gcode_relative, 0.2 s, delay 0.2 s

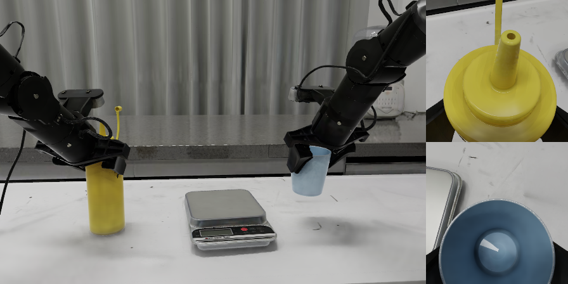R 307 -186 121, 54 20 -82, 34 -94 0, 71. L 297 194 122, 74 -22 -64, -29 -96 0, 62. Camera -285 19 291, 98 -4 -21, -4 -100 0

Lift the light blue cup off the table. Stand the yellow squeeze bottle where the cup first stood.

T1 G91 G1 X3.8 Y12.2 Z5.1 A4.7 B-1.4 C-2.7 S66.5
T2 G91 G1 X0.3 Y-0.3 Z0.5 A0.0 B0.0 C0.0 S99.0
